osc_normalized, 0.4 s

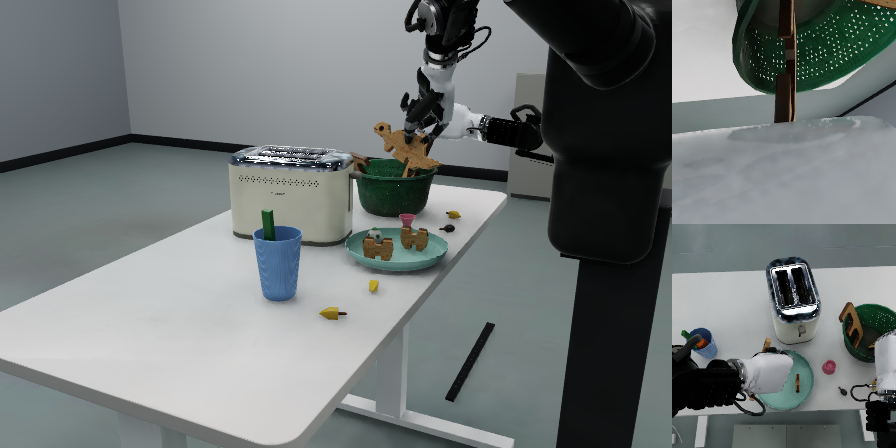R 412 -309 145, 58 -58 -57, 81 47 34, 10, tips -45 126 182, -48 161 201, -49 123 148, -68 130 137, -88 137 128. L 314 68 193, 29 32 -90, -11 -93 -36, 10, tips 37 118 189, 39 166 199, 43 125 148, 65 130 141, 85 134 133. Camera -102 1095 403, 46 -83 -31, -88 -48 0

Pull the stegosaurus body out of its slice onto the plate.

[-0.007, -0.002, -0.100, 0.000, 0.000, 0.000, 1.00, 0.000, 0.000, 0.000, 0.000, 0.000, 0.000, 0.000, 0.000, 0.000, 0.000, 0.000, 0.000, 0.000, 0.000, 0.000, 0.000, 0.000, 0.000, 0.000, 0.000, 0.000, 1.00, 0.000, 0.000, 0.000, 0.000, 0.000, 0.000, 0.000, 0.000, 0.000, 0.000, 0.000, 0.000, 0.000, 0.000, 0.000]
